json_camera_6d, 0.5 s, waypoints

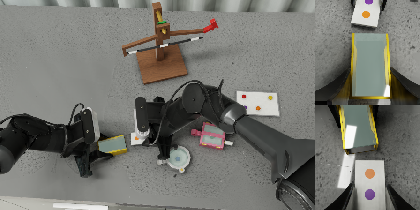R -25 78 741, -53 44 73, -7 -88 47, 32. L -134 106 737, 63 24 74, 24 85 -47, 40. Camera 715, -4 -47 -88
{"right": {"position": [-0.025, 0.078, 0.741], "rotation": [-0.846, -0.196, -0.496, -0.073, -0.879, 0.472], "gripper": 0.032}, "left": {"position": [-0.134, 0.106, 0.737], "rotation": [0.737, -0.474, -0.482, 0.236, 0.849, -0.473], "gripper": 0.040}}

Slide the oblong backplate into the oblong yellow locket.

{"right": {"position": [-0.026, 0.074, 0.734], "rotation": [-0.838, -0.196, -0.508, -0.073, -0.884, 0.462], "gripper": 0.027}, "left": {"position": [-0.134, 0.106, 0.737], "rotation": [0.738, -0.473, -0.482, 0.235, 0.849, -0.473], "gripper": 0.000}}
